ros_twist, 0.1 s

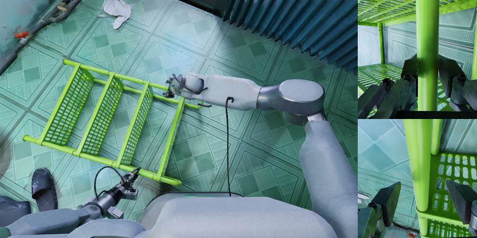R 566 170 198, 36 41 -84, -92 28 -25, 56. L 155 292 175, 58 -45 -68, -68 20 -71, 22. Camera 159 103 1103, 26 0 -97, -1 -100 0

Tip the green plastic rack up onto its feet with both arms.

right_twist: {linear: {x: 0.025, y: 0.017, z: -0.034}, angular: {x: -0.01, y: -0.02, z: -0.03}}
right_gripper: {position: 0.050}
left_twist: {linear: {x: 0.000, y: 0.000, z: 0.000}, angular: {x: 0.00, y: 0.00, z: 0.00}}
left_gripper: {position: 0.000}
